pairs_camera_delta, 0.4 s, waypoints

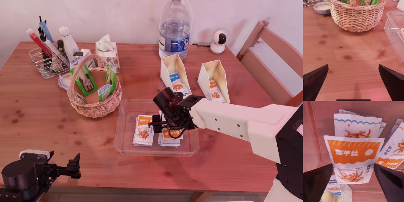R 72 87 711, -5 22 97, -99 9 -7, 68. L -278 175 622, 12 -32 94, 99 5 -11, 88. Camera 696, 0 -59 -80

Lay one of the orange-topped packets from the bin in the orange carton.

R: position x=+9 y=-19 z=-25 rotation rx=-0.6 ry=-0.2 rz=-0.5 grip=-18
